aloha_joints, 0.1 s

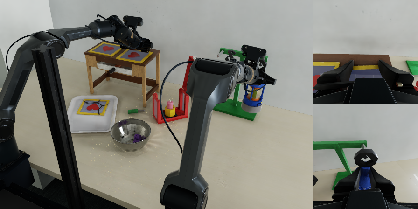R joints 3 113 -81 69 -10 -63, 580 -342 203, 89 -18 -42, -20 -98 0, 22. L joints -21 127 -117 27 39 -37, 596 142 213, 77 3 -64, 3 -100 0, 70. Camera -442 -448 706, 75 37 -54, 44 -90 0
[-0.362, 2.210, -2.034, 0.478, 0.688, -0.642, 0.71, 0.046, 1.979, -1.407, 1.203, -0.169, -1.097, 0.22]

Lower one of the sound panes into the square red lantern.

[-0.375, 2.176, -1.967, 0.489, 0.668, -0.660, 0.71, 0.046, 1.979, -1.407, 1.203, -0.169, -1.097, 0.00]
